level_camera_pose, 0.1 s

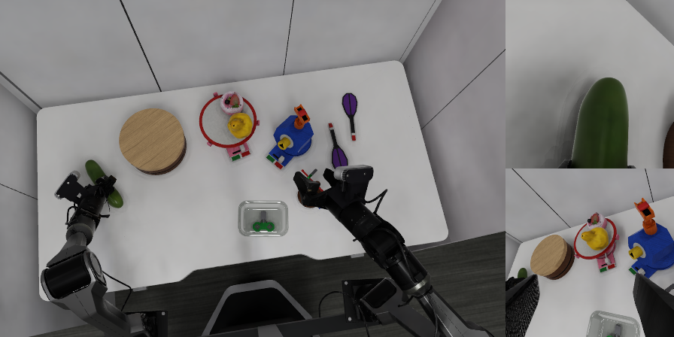R 133 899 234, -48 51 71, 84 50 22, 74. L -441 1214 291, -11 77 63, 72 -38 59, 38. Camera 1257, 0 96 27, 100 0 0
R533725309452551571584550522074 L390803323489577563572462559038

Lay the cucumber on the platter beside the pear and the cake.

R533725309452551572584550522076 L389801323487577563572463559029
